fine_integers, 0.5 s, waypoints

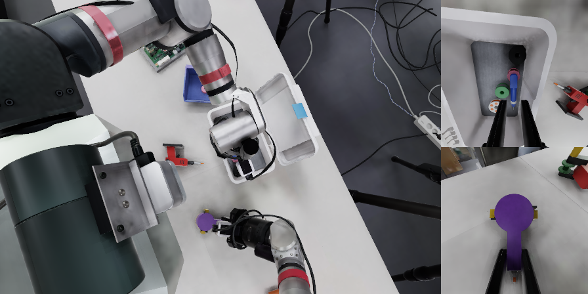R 148 -142 17, -58 37 -73, 53 85 1, 20. L 269 81 96, -2 -1 -100, -100 -1 2, 21. Camera 182 -23 918, 6 14 -99, 91 -40 0
14846,-14166,1677,-6603,-23134,-2702,2001,26902,8098,9638,22214,-21991,-88,2087

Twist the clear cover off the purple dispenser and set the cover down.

14717,-14235,2559,-6607,-23103,-2640,0,26906,8101,9639,22235,-21978,-90,1966
